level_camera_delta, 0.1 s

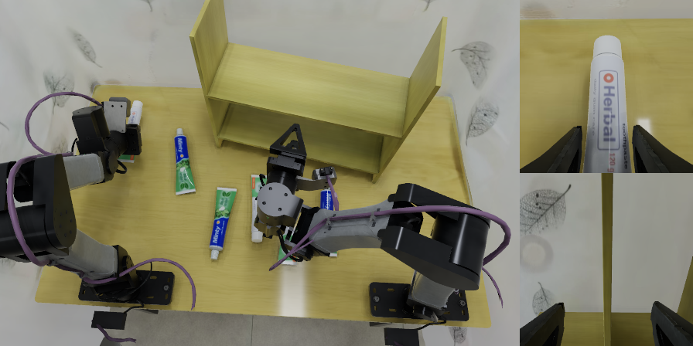R 56 663 374, 27 -1 96, 1 100 1, 58. L -339 821 493, 4 65 76, 100 0 -5, 34. Camera 893, -2 91 41, 100 2 0

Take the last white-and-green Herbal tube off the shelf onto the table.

R500500500500500500501 L501512503502501500493
